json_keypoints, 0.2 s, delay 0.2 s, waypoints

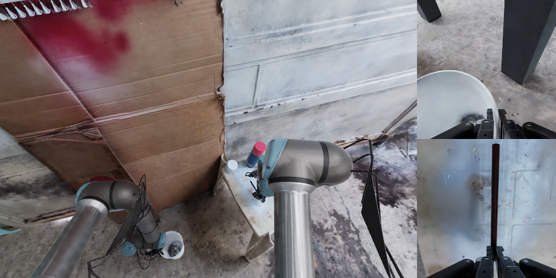R 526 -205 481, -29 -10 -95, 51 -86 -7, 7. L 218 383 224, -38 -42 -83, -67 74 -7, 10. Camera 121 -12 1663, 56 11 -82, 11 -99 -6
{"right": {"points": [561.6, -193.2, 595.3, 519.6, -193.2, 482.1, 533.2, -216.1, 480.2]}, "left": {"points": [262.8, 433.3, 322.9, 207.7, 393.8, 222.7, 227.6, 371.7, 225.0]}}

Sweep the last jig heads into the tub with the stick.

{"right": {"points": [561.9, -193.8, 586.3, 520.7, -196.2, 473.2, 530.9, -213.3, 471.6]}, "left": {"points": [264.3, 433.4, 309.3, 212.2, 390.4, 209.6, 225.5, 375.4, 211.1]}}
